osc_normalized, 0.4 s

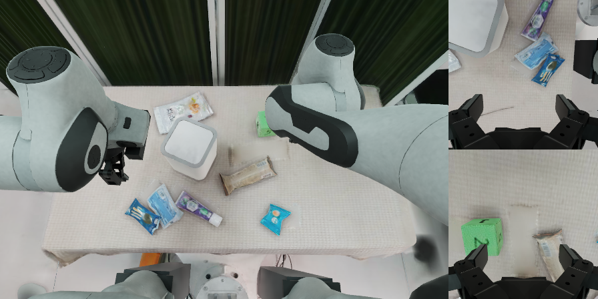R 488 -169 185, 0 0 -100, -99 -12 0, 85. L 326 250 303, -1 2 -100, -100 2 1, 85. Camera 129 21 876, 37 1 -93, 4 -100 1

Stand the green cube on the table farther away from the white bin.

[0.422, 0.188, -0.300, -0.005, -0.007, 0.060, -1.00, 0.000, 0.000, 0.000, 0.000, 0.000, 0.000, -1.00]
